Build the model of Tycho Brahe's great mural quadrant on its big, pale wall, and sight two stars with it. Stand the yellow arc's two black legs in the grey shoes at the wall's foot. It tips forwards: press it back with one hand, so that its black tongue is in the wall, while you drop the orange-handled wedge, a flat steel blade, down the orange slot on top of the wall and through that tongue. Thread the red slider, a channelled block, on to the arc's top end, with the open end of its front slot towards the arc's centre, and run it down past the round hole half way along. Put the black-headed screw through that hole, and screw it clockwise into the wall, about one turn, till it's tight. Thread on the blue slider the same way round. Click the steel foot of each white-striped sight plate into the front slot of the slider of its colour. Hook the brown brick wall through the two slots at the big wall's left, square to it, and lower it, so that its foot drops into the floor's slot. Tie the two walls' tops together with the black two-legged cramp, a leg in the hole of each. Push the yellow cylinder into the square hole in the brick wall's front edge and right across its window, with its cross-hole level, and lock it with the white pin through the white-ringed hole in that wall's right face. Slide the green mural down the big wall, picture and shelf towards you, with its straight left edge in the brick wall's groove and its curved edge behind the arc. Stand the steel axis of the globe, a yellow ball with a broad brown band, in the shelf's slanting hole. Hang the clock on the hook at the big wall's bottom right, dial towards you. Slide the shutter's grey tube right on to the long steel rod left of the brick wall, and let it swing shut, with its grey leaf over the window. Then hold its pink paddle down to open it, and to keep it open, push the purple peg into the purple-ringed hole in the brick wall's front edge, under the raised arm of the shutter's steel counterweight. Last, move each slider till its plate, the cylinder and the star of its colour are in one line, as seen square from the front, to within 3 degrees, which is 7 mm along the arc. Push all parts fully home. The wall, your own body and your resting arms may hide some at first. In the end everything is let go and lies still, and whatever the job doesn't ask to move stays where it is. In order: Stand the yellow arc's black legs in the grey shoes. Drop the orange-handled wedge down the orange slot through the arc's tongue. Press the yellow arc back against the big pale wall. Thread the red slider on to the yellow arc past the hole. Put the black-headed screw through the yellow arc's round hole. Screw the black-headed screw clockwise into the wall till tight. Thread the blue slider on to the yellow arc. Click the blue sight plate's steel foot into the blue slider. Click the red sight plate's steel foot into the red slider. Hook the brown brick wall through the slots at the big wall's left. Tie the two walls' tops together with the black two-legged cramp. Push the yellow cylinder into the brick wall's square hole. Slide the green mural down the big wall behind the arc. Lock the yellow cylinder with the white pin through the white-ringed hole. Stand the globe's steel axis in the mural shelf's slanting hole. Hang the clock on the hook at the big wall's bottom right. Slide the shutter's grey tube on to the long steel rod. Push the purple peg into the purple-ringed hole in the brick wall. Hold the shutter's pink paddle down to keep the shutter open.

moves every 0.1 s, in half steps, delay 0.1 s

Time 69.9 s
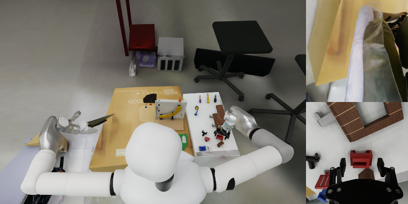C556 R614809385499600500593501462062e631700320 L400788383547586521583449523071e379706293

R500512500
R499512498
R497512499
R499512498
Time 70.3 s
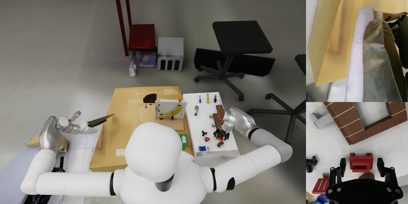C556 R614811385499600500593500462062e631700321 L400788383547586521583449523071e379706293

R500512500
R500508500
R497504499
hold
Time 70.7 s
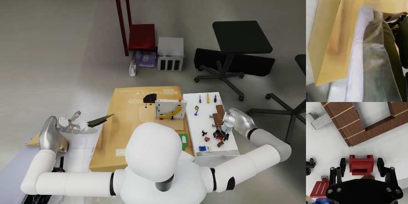C556 R614812384499600500593500462062e630701322 L400788383547586521583449523071e379706293

R500502500502502499460
R500500500502502499460
R497500499500500500460
R500500500500500500460
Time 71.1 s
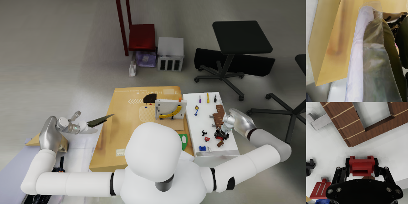C556 R614813384500600500592500462043e630701322 L400788383547586521583449523071e379706293

R500500500500500500460
R500500500500500500460
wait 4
Re505524485
Re510550471
